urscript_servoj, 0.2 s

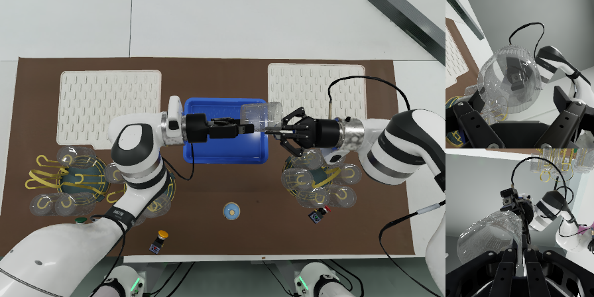R joints -1 6 2 -121 93 92 47, 556 -133 318, 6 100 1, -99 6 -9, 8. L joints -29 15 -1 -105 -106 113 57, 569 -84 325, 4 -100 1, -39 -1 92, 88. Camera 449 -1 856, 12 -2 -99, -1 -100 2
servoj([-0.0242, 0.1030, 0.0299, -2.1070, 1.6276, 1.6040, 0.8276]) # right
rq_move(232) # right
servoj([-0.4986, 0.2625, -0.0224, -1.8379, -1.8416, 1.9761, 0.9968]) # left
rq_move(0) # left

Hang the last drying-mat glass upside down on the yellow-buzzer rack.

servoj([-0.0250, 0.1006, 0.0291, -2.1110, 1.6159, 1.6057, 0.8331]) # right
rq_move(254) # right
servoj([-0.4910, 0.3231, -0.0089, -1.7674, -1.8012, 1.9467, 0.9596]) # left
